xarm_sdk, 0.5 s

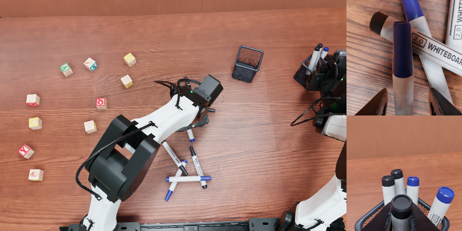R 468 -408 121, 94 -14 -30, -15 -99 1, 14. L 334 4 26, 20 5 -98, 24 -97 1, 36. Camera 29 32 896, 35 2 -94, -3 -100 -3
right.set_servo_cartesian([467.9, -408.2, 121.5, 178.3, -72.5, -6.8])
right.set_gripper_position(118)
left.set_servo_cartesian([334.1, 3.8, 25.7, 179.7, -12.0, 14.1])
left.set_gripper_position(309)

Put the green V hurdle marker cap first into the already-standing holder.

right.set_servo_cartesian([462.9, -407.6, 114.9, 178.5, -71.5, -6.9])
right.set_gripper_position(73)
left.set_servo_cartesian([335.6, 11.2, 21.0, 180.7, -12.3, 14.4])
left.set_gripper_position(304)
